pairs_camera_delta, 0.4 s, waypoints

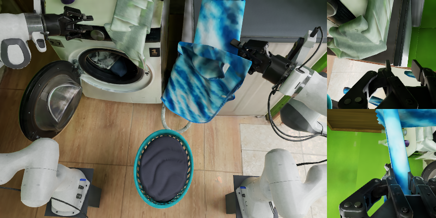R 210 -187 729, -78 -56 29, 5 40 92, 24. L -282 -329 941, 86 -22 47, 31 -52 -80, 42. Camera 1693, 0 -41 -91

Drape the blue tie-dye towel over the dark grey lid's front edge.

R: position x=+29 y=-45 z=+2 rotation rx=+0.3 ry=-3.5 rz=-2.1 grip=-23 | L: position x=+0 y=+0 z=+0 rotation rx=+0.0 ry=+0.0 rz=-0.1 grip=-1
